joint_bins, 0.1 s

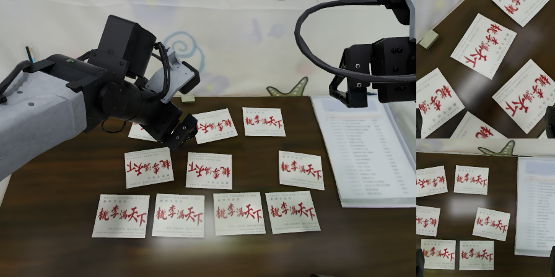R joints -13 76 99 -84 -5 -12, 272 -276 323, 49 -2 -87, 0 -100 2, 98. L joints -27 97 73 -34 16 18, 358 -7 146, 33 -48 -82, -77 -63 6, 98. Camera 62 -15 580, 48 -11 -87, -11 -99 6

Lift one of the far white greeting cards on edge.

128 128 128 128 128 128 255 124 137 133 134 130 130 255
